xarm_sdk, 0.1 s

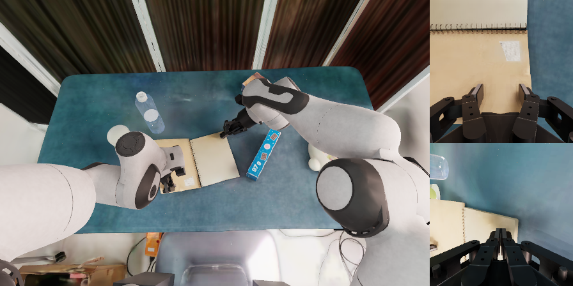R 616 -17 27, -24 66 -71, 25 -66 -70, 1. L 411 166 66, 3 -8 -100, -95 -32 0, 50. Camera 199 -22 869, 41 4 -91, 7 -100 -2
right.set_servo_cartesian([615.6, -17.2, 27.4, -135.2, -0.5, 20.1])
right.set_gripper_position(12)
left.set_servo_cartesian([410.7, 166.2, 66.1, -179.7, -5.1, -71.3])
left.set_gripper_position(495)

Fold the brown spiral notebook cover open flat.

right.set_servo_cartesian([616.7, -17.9, 23.4, -135.1, -0.2, 19.9])
right.set_gripper_position(3)
left.set_servo_cartesian([401.8, 177.0, 48.0, -180.2, -5.1, -71.0])
left.set_gripper_position(501)
